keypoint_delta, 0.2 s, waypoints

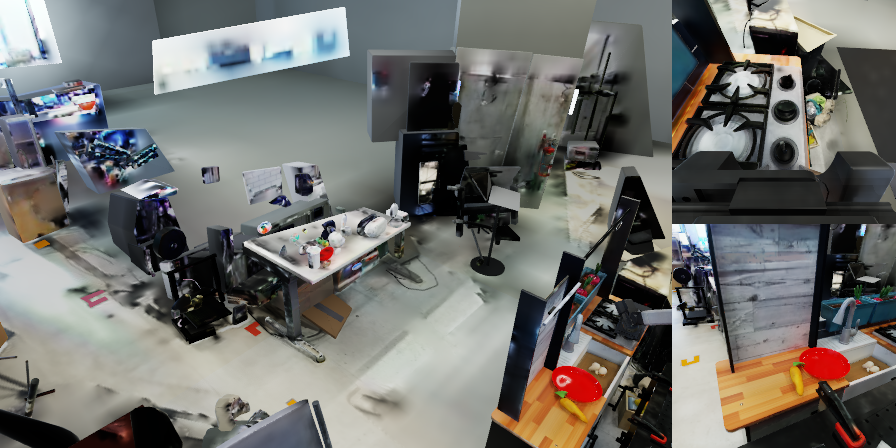R 1301 1417 1505, 52 67 53, 73 -3 -68, 46. Camera 1551, 0 49 87, 100 0 0

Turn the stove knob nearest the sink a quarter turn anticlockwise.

R504506503501498501495500508
